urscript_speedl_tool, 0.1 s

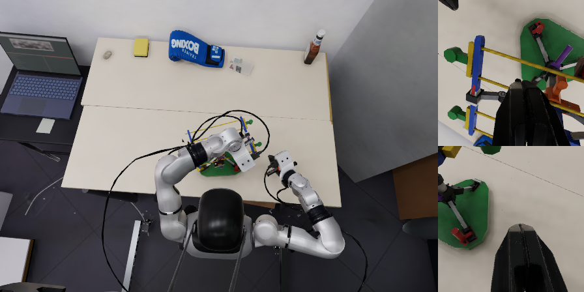R 208 909 276, -43 51 74, 86 -1 50, 0. L 81 832 280, 23 97 12, -84 26 -48, 0. Camera 1079, 1 94 33, 100 -1 0

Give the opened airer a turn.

speedl(in_tool([0.000, 0.000, 0.000, 0.00, 0.00, 0.00]), a=5) # right
rq_move(255) # right
speedl(in_tool([0.000, 0.000, 0.000, 0.00, 0.00, 0.00]), a=5) # left
rq_move(255) # left
